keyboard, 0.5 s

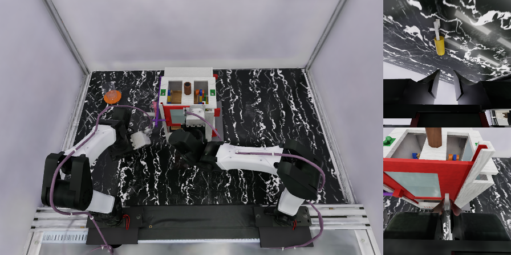R 1 776 480, 2 25 97, 100 -5 -1, 10. L -321 897 420, -12 98 15, 38 18 -91, 35. Camera 959, -1 86 52, 100 1 0

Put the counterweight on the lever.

R> x10 L> d7 f21 w22 k2 x1
